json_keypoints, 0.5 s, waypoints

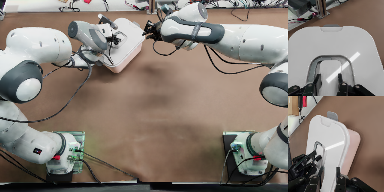R 571 40 254, 24 65 -72, -25 -68 -69, 24. L 618 220 168, 46 -39 -80, -65 -76 0, 32. Camera -46 37 1051, 32 2 -95, 0 -100 -2
{"right": {"points": [542.7, -37.7, 340.4, 576.7, 55.2, 269.1, 565.4, 25.3, 238.5]}, "left": {"points": [562.8, 267.0, 263.4, 601.3, 200.0, 167.9, 635.1, 240.1, 167.8]}}

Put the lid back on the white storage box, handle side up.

{"right": {"points": [542.7, -37.7, 340.4, 576.5, 54.4, 268.3, 565.8, 26.0, 239.2]}, "left": {"points": [559.8, 268.2, 264.9, 594.0, 196.9, 169.1, 635.0, 245.5, 168.7]}}
